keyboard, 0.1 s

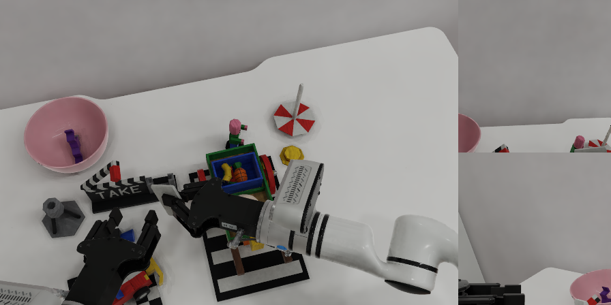R -82 617 251, -93 18 31, 35 25 90, 4. L -126 579 202, 25 34 91, 95 -26 -17, 46. Camera 804, 0 89 46, 100 0 0

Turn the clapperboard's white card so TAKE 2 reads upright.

R> a1 w2 k4 e1 x4
